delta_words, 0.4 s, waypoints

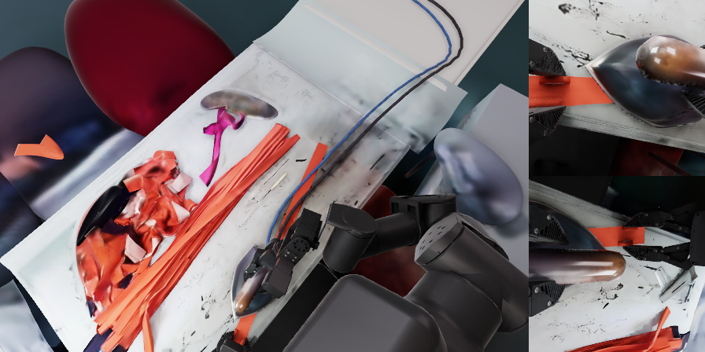R -28 832 35, -44 80 -40, -83 -20 52, 39. L -70 901 -109, 21 86 46, 91 1 -42, 36. Camera 917, 0 93 37, 100 0 0

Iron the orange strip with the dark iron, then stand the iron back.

R right 6 up 33 away 8 cw 1 tipright 2 close 39 L close 13
